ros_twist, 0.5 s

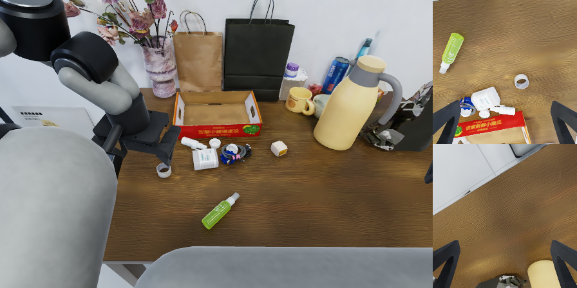R 250 -341 264, 0 0 -100, 50 87 0, 89. L 331 191 246, 9 0 -100, 21 98 2, 89. Base. Camera 62 58 554, 70 0 -71, 0 -100 1

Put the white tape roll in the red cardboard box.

right_twist: {linear: {x: 0.000, y: 0.000, z: 0.000}, angular: {x: 0.00, y: 0.00, z: 0.00}}
right_gripper: {position: 0.089}
left_twist: {linear: {x: 0.000, y: 0.000, z: 0.000}, angular: {x: 0.00, y: 0.00, z: 0.00}}
left_gripper: {position: 0.089}
cmd_vel: {linear: {x: 0.050, y: -0.006}, angular: {z: 0.000}}
